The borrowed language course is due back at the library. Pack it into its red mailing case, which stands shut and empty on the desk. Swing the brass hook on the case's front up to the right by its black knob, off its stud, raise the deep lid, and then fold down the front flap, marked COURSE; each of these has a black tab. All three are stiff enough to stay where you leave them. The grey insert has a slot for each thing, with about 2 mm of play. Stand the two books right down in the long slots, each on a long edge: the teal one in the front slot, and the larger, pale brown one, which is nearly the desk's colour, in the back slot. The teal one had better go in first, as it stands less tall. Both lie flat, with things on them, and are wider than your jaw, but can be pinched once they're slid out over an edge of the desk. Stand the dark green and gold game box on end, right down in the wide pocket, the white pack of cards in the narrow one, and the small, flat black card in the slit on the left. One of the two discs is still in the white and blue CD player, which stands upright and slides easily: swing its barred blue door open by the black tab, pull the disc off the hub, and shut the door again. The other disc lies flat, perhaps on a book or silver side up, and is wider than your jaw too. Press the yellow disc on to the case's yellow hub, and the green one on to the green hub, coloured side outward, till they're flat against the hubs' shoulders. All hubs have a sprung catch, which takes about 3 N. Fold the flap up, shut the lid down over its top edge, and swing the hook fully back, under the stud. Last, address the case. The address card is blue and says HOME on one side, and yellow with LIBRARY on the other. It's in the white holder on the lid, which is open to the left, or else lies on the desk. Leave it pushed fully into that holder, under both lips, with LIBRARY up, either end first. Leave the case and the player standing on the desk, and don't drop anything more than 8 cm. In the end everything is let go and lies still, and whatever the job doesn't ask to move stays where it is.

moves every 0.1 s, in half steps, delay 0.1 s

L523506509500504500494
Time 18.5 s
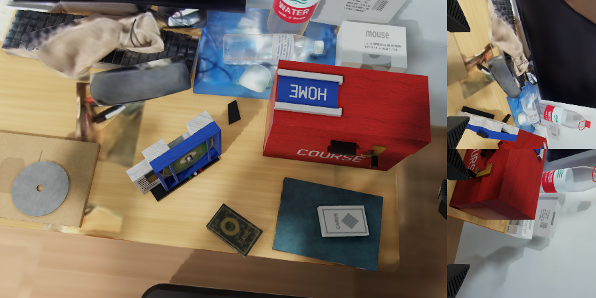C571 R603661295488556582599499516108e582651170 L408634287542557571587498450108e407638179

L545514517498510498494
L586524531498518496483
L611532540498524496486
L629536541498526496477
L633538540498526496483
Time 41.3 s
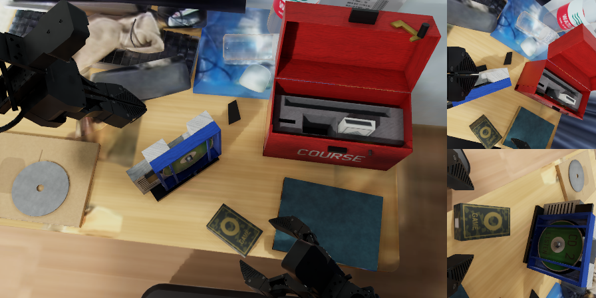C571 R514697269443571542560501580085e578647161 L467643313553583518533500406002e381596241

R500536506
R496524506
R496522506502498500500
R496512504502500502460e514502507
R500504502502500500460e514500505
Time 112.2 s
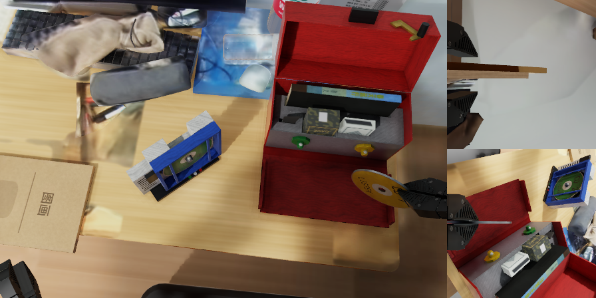C571 R579670287444574536554500584004e640566200 L392708259448500586499400500050e402636182

L492498502
L492498502
L494498504
L494496504
L494496502
L492496504
L492496504
L494496504
L494496504
L494496504
L492496504
L492496504
L494498502
L496498502
L496498502
L496498502
L496498502
L496498502
L496498502
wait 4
L501502514502498500500
L504502530
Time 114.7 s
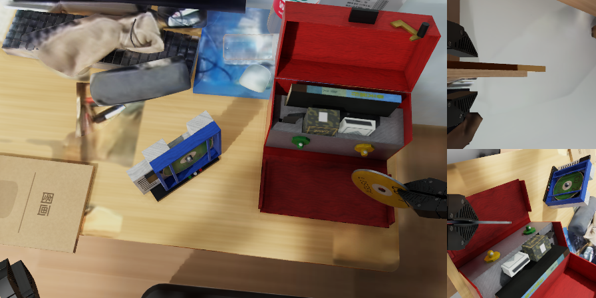C571 R579670287444574536554500584004e640566200 L391707260448499585501400499050e403637182

L507502546502500498486
L509500552500500498486e529522490
L509500544500500500484e535520482
L502502526500496500490
L499502516500500500465
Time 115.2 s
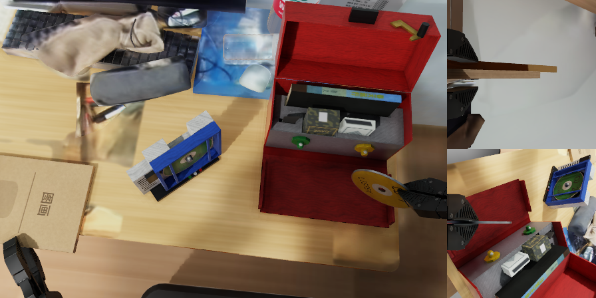C571 R579670287444574536554500584004e640566200 L392708271447500585500400500032e407640182

L502500508500500500468e519504483
L502502500498500500480e519502479
L498502494500498498486
L498500496500500500486
L500500496500500500486
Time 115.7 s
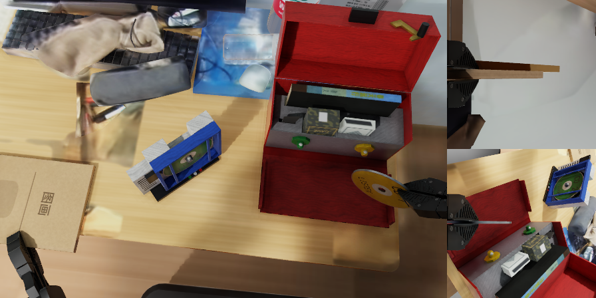C571 R579670287444574536554500584004e640566200 L392708272448499585500400499014e409641180

hold
L500478498
L500454498502500502490
L512426507512506501490
L523412517518510503490e494476472
L546402533528518500490e497482480
